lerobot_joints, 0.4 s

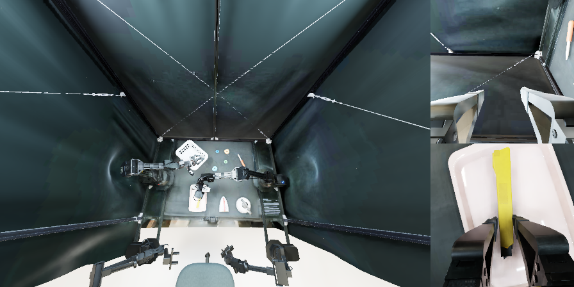R joints 1 52 -35 39 68 -89, -146 115 32, -58 13 -80, 22 98 0, 16. L joints 17 -19 60 -3 -41 92, 125 88 275, 31 -95 2, 0 -2 -100, 43. Camera -241 1 1259, 45 -1 -89, 1 -100 2
{"right_j1.pos": 1.0, "right_j2.pos": 51.6, "right_j3.pos": -34.9, "right_j4.pos": 38.8, "right_j5.pos": 67.6, "right_j6.pos": -88.8, "right_grip.pos": 26, "left_j1.pos": 16.7, "left_j2.pos": -19.3, "left_j3.pos": 59.5, "left_j4.pos": -3.5, "left_j5.pos": -41.2, "left_j6.pos": 91.7, "left_grip.pos": 69}

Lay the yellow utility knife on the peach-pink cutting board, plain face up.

{"right_j1.pos": 0.3, "right_j2.pos": 51.7, "right_j3.pos": -34.0, "right_j4.pos": 39.8, "right_j5.pos": 66.8, "right_j6.pos": -90.4, "right_grip.pos": 0, "left_j1.pos": 16.6, "left_j2.pos": -18.6, "left_j3.pos": 59.4, "left_j4.pos": -3.6, "left_j5.pos": -41.3, "left_j6.pos": 92.0, "left_grip.pos": 70}
